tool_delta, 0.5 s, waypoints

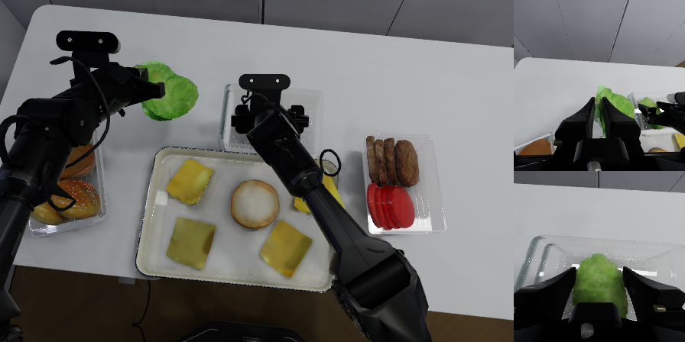R 31 721 371, 1 81 58, 100 0 -1, 80. L -196 573 369, 17 67 73, 99 -11 -13, 13. Camera 759, 1 95 33, 100 -1 0

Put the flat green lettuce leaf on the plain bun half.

R506500492501501500497 L500500500500500500495
